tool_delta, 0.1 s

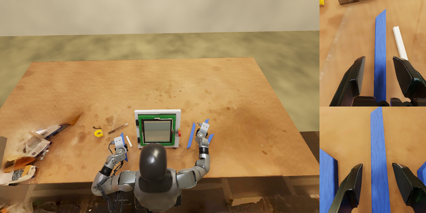R 335 1023 446, 37 68 64, 87 -1 -50, 44. L -262 991 318, -18 77 61, 95 -1 30, 43. Camera 1034, 0 84 55, 100 0 0

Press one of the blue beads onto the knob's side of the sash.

R502498499500501499501 L500501499500500500501
